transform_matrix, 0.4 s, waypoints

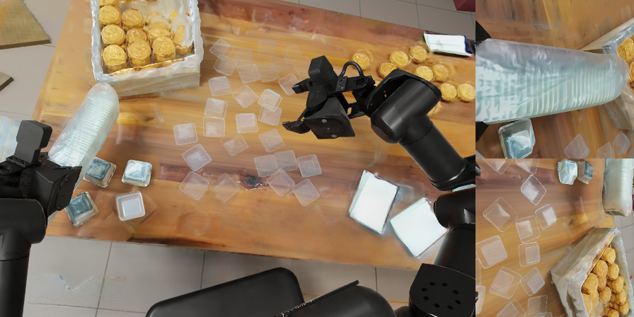R 530 -264 207, 45 54 -71, 77 -64 0, 105. L 594 278 134, 45 -44 -78, -70 -71 0, 60. Camera 204 145 990, 28 -28 -92, -39 -91 16
right matrix: 0.456 0.767 0.452 0.530 0.542 -0.642 0.542 -0.264 0.705 -0.002 -0.709 0.207; gripper: 0.105
left matrix: 0.554 -0.702 0.447 0.594 -0.546 -0.712 -0.442 0.278 0.629 0.002 -0.778 0.134; gripper: 0.060

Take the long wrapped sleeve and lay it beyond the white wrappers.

right matrix: 0.355 0.876 0.325 0.501 0.641 -0.481 0.597 -0.240 0.680 -0.004 -0.733 0.203
left matrix: 0.316 -0.912 0.260 0.543 -0.700 -0.410 -0.586 0.128 0.641 0.003 -0.768 0.133; gripper: 0.020
